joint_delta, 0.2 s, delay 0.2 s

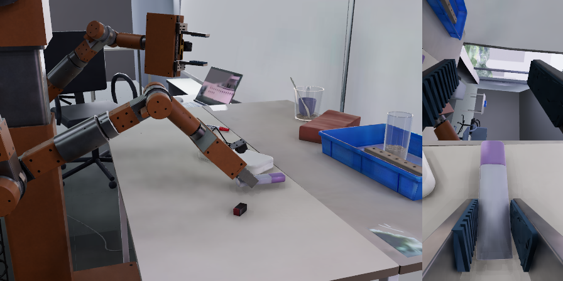R joints 98 -92 -83 -108 3 72 -7, 485 -301 29, 70 1 -71, 0 -100 -2, 24. L joints -75 -120 142 -124 11 48 -72, 445 -75 292, 71 -71 -6, 9 0 100, 61. Camera 144 -1127 401, 28 91 -30, 96 -29 0

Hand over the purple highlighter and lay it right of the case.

R496501499509500487500493 L499501500502499502500499
